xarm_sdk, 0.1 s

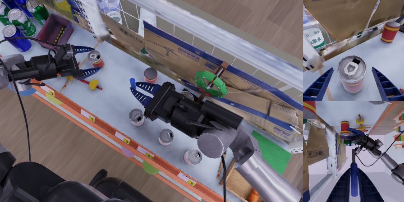R 376 171 212, 7 94 -34, -100 7 0, 15. L 438 417 46, 76 -55 -34, -59 -81 0, 84. Camera 201 4 843, 25 15 -96, 52 -85 0
right.set_servo_cartesian([376.5, 170.7, 212.1, 179.8, 70.4, -94.4])
right.set_gripper_position(123)
left.set_servo_cartesian([437.8, 417.0, 46.0, 179.6, -69.9, -35.8])
left.set_gripper_position(696)

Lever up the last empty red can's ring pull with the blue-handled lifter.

right.set_servo_cartesian([376.7, 170.6, 212.0, 180.0, 70.4, -94.2])
right.set_gripper_position(0)
left.set_servo_cartesian([437.8, 417.1, 46.0, 179.5, -69.9, -35.8])
left.set_gripper_position(624)
